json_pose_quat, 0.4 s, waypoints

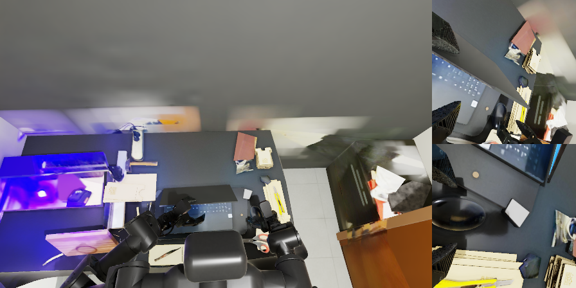R 308 -244 51, 45 14 -88, 32 -95 1, 86. L 326 57 208, 40 -62 -67, -85 -53 -2, 75. Camera 57 -10 1467, 43 -1 -90, -3 -100 0
{"right": {"position": [0.308, -0.244, 0.051], "rotation": [0.035, -0.957, -0.161, -0.240], "gripper": 0.086}, "left": {"position": [0.326, 0.057, 0.208], "rotation": [0.189, 0.799, -0.445, 0.358], "gripper": 0.075}}

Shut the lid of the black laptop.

{"right": {"position": [0.310, -0.243, 0.028], "rotation": [0.027, -0.964, -0.108, -0.240]}, "left": {"position": [0.250, 0.054, 0.125], "rotation": [0.194, 0.800, -0.448, 0.348]}}
